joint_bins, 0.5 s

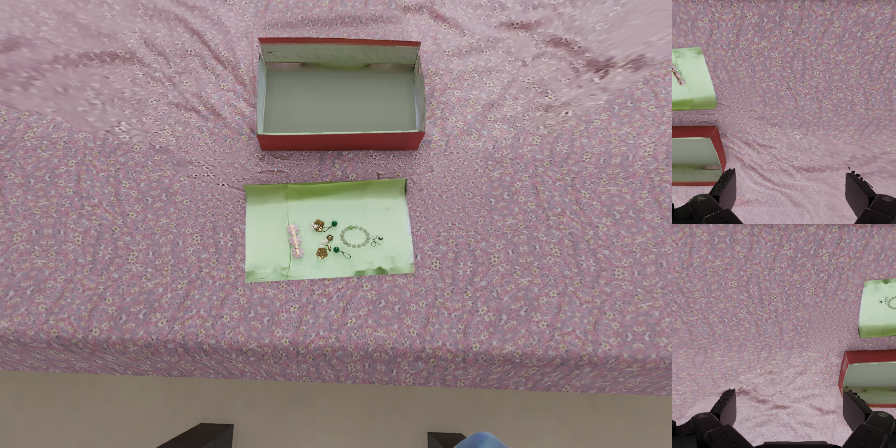R joints 49 -127 112 -97 -72 -38, 375 -347 378, 46 0 -89, -1 100 0, 87. L joints 70 -127 114 -104 -82 -17, 375 350 377, 46 -1 -89, 0 100 -1, 87. Camera 260 -22 683, 28 2 -96, 4 -100 -1

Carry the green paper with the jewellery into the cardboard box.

218 168 149 85 85 202 171 85 160 148 115 129 75 170
